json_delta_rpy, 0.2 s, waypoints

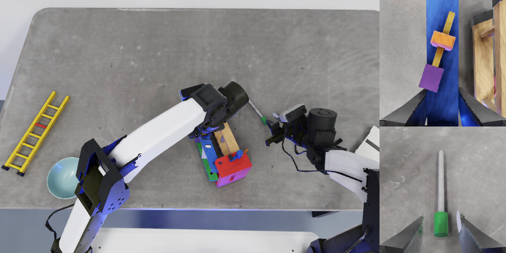R 396 -229 52, 67 43 -60, 52 -85 -2, 30. L 342 -10 110, 28 10 -95, 33 -94 0, 26. Camera 13 15 839, 41 1 -91, 2 -100 0

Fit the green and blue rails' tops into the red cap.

{"right": {"position": {"x": -19.0, "y": 5.6, "z": 41.1}, "rotation": {"roll": -1.3, "pitch": 1.3, "yaw": -1.5}, "grip": 0.35}, "left": {"grip": 0.00}}
